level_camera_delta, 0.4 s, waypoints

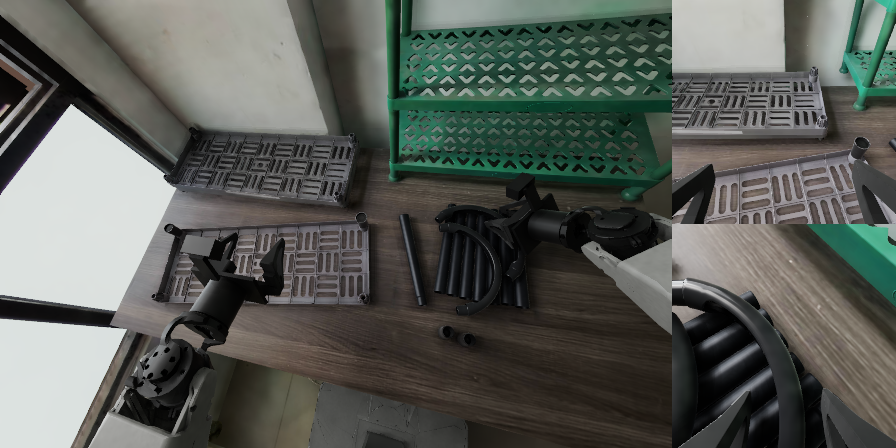R 236 585 254, -45 71 54, 77 0 64, 45. L -219 397 162, 19 36 91, 98 1 -21, 89. Camera 623, -18 89 41, 98 20 0

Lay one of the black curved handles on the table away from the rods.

R500500500500500500455
